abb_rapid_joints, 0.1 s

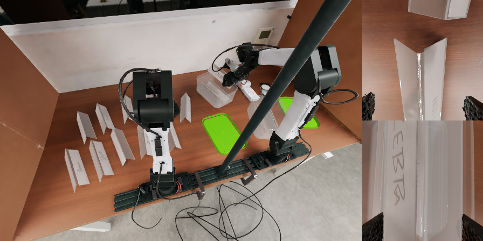R joints 1 102 76 -36 -8 -14, 435 -214 127, 47 15 -87, 30 -95 -1, 61. L joints -13 105 73 -59 0 -13, 316 178 71, -1 0 -100, 0 -100 0, 76. Camera -168 234 667, 59 -16 -79, -26 -96 0
T_ROB_R: MoveAbsJ [1.2,101.8,75.6,-35.5,-7.7,-13.5], vmax, fine, tool0;
T_ROB_R: g_MoveTo 60.9;
T_ROB_L: MoveAbsJ [-12.7,104.9,72.7,-58.6,-0.4,-13.0], vmax, fine, tool0;
T_ROB_L: g_MoveTo 75.8;

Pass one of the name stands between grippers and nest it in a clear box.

T_ROB_R: MoveAbsJ [1.8,104.1,78.4,-38.8,-6.4,-12.9], vmax, fine, tool0;
T_ROB_R: g_MoveTo 56.9;
T_ROB_L: MoveAbsJ [-12.8,105.6,71.3,-56.8,-0.5,-13.1], vmax, fine, tool0;
T_ROB_L: g_MoveTo 76.5;
